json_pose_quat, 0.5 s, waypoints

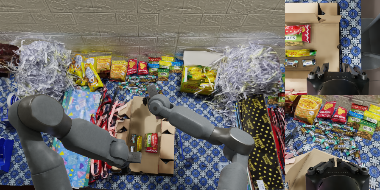R 616 -29 71, 53 12 -84, 26 -97 2, 6. L 239 73 85, -3 -13 -99, -99 12 1, 39. Camera 59 -3 1262, 43 1 -90, -2 -100 -2
{"right": {"position": [0.616, -0.029, 0.071], "rotation": [0.026, -0.950, -0.128, -0.284], "gripper": 0.006}, "left": {"position": [0.239, 0.073, 0.085], "rotation": [0.054, 0.663, -0.745, 0.040], "gripper": 0.039}}

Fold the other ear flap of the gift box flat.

{"right": {"position": [0.570, -0.045, 0.083], "rotation": [0.065, -0.896, -0.377, -0.227], "gripper": 0.035}, "left": {"position": [0.352, 0.062, 0.114], "rotation": [0.089, 0.659, -0.743, 0.077], "gripper": 0.054}}
